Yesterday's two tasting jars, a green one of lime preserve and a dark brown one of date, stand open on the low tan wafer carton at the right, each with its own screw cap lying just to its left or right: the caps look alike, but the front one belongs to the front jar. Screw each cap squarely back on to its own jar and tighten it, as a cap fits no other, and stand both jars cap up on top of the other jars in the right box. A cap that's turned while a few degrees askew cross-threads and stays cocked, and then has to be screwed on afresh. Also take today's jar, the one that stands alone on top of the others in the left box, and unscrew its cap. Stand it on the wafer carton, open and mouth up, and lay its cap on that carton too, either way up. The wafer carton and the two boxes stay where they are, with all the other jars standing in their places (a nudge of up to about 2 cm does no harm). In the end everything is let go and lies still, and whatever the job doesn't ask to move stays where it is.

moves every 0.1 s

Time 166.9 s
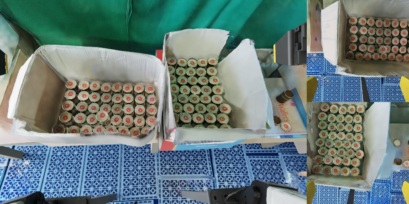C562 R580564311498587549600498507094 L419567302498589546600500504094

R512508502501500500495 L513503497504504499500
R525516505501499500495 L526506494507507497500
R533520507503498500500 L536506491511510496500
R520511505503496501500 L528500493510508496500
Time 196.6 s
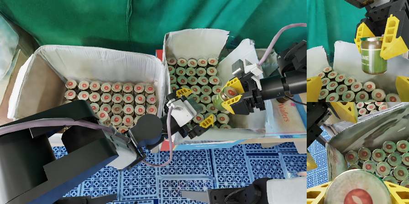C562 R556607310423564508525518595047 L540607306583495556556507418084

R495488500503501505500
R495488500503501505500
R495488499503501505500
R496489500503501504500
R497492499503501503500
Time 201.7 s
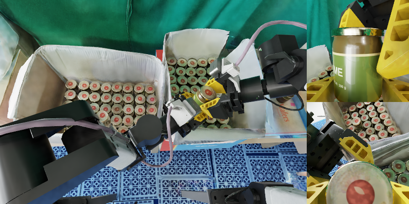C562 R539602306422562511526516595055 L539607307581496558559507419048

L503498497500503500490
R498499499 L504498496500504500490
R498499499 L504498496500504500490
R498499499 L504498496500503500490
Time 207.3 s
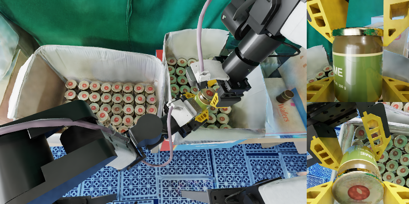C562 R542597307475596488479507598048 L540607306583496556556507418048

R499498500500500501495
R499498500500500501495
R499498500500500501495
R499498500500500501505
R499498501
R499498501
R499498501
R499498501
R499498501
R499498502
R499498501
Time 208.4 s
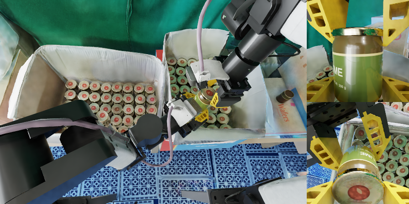C562 R542597307475596488479506598048 L540607306582496556557507418048

R499499501
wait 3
R499502499
R499504499
R500504497498508499500
R500504497495516498500
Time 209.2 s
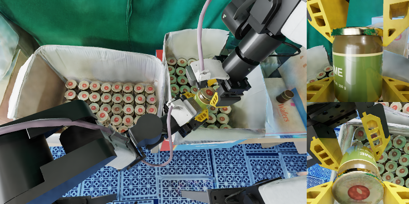C562 R542596307474596489481506598048 L540607307582496557557507418048

R500504496493523497500
R501504496492527496500
R501504495491530496500
R501504495490534496500
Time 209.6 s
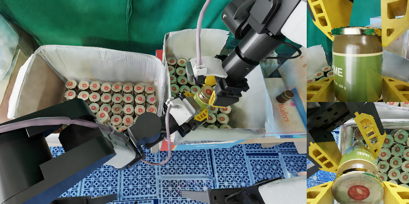C562 R542596307474596489495510599048 L540607307583496555555505417048

R501504495489538495500
R501505495488541495500 L499501501502498501490
R500505495488541495500 L500501501502498501490
R501505494489536495500
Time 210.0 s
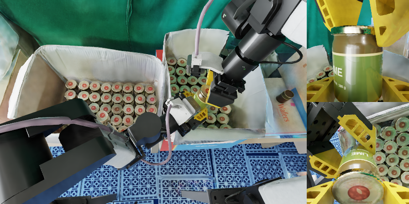C562 R542596307474596489523517596048 L539607307583496556556506417048

R502505494488538495500
R502505494488541495500
R502505495487543494500
R502506495486545494500
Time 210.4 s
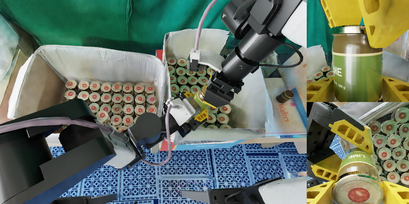C562 R541596306473596489543522588049 L540607306583496555555505417048

R503506496486547494500 L499502502502498502490
R503506495486545494500 L499502502
R503506494487538494500
R504506494488535495500 L501502499498502499490
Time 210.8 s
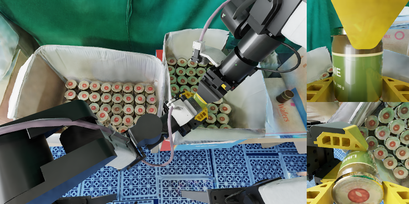C562 R541596305473596489573528562049 L539607307581496558558510419048

R504506494489533495500 L501502498497503498490
R504506493489532495500 L501502498497502498490
R503506493489532495500 L500502499497502499490
R503506493488534495500
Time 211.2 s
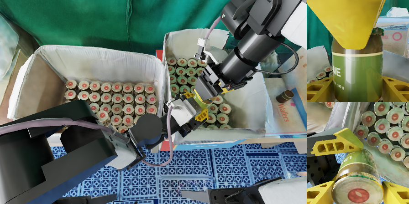C562 R541596305473596489587529541049 L540607307582496557557507418048

R503505493488535495500
R503505493488536495500
R503505493489536495500
R503505493489534495500
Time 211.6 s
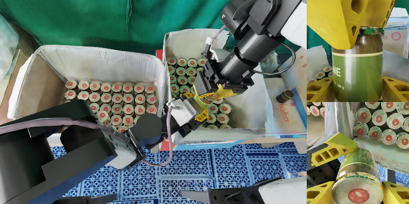C562 R541596304473596489595528511048 L540607307583496556556507418048

R503505493489533495500
R503504493490533495500
R503504493492526496500
R503504494493521497500 L499500501
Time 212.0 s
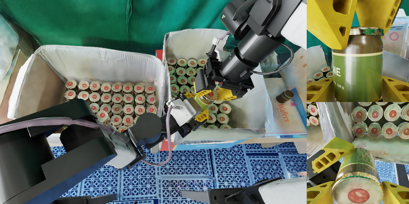C562 R541596304473596489596526493049 L540607306584496555555506416048

R503504494494518497500 L498500502
R502504494494516498500 L498500502
R502504494494515498500 L498500502
R502504494495515498500 L498500502
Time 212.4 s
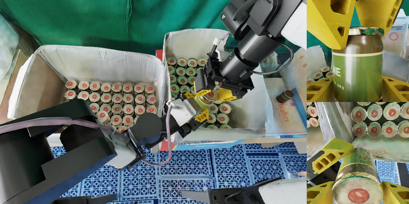C562 R541596304473596489596526490049 L540607306584496554554506416047

R502504494495514498500 L498500502
R501503495495513498500 L497499503501497500490
R501503497495512498500 L496499505501497500490
R501503498496510499500 L496499505501496500490
